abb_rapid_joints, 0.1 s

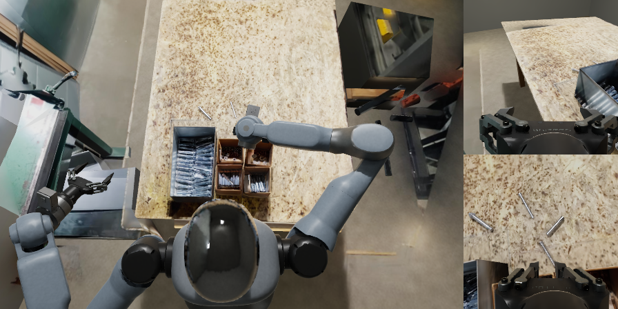R joints -134 -54 98 112 166 4 66, 479 -78 152, 35 4 -94, -22 -97 -12, 24. L joints 130 -51 -111 -122 -53 34 51, 307 448 272, 77 -32 -56, -39 -92 -1, 103. Camera 21 -11 1248, 32 -2 -95, -3 -100 1
T_ROB_R: MoveAbsJ [-134.5,-54.0,97.6,112.0,166.2,3.9,66.0], vmax, fine, tool0;
T_ROB_R: g_MoveTo 24.0;
T_ROB_L: MoveAbsJ [130.0,-50.9,-111.2,-122.4,-52.7,34.1,50.9], vmax, fine, tool0;
T_ROB_L: g_MoveTo 103.2;

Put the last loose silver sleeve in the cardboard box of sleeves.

T_ROB_R: MoveAbsJ [-142.6,-56.4,104.4,102.7,166.3,9.7,72.3], vmax, fine, tool0;
T_ROB_R: g_MoveTo 25.3;
